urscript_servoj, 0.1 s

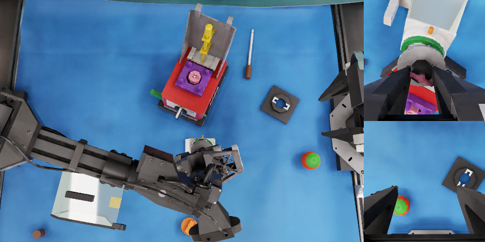R joints 7 -52 48 -3 64 6, -10 -267 226, 0 50 -87, 100 0 0, 59. L joints -19 36 -25 21 80 52, -72 -47 124, 43 -11 -90, -24 95 -23, 19. Camera -153 3 790, 22 -1 -97, 1 -100 1
servoj([0.1239, -0.9102, 0.8445, -0.0557, 1.1131, 0.1062]) # right
rq_move(34) # right
servoj([-0.3390, 0.6257, -0.4450, 0.3673, 1.3892, 0.9097]) # left
rq_move(182) # left

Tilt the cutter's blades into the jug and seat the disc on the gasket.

rq_move(30) # right
servoj([-0.3475, 0.6266, -0.4403, 0.3689, 1.3859, 0.9011]) # left
rq_move(255) # left
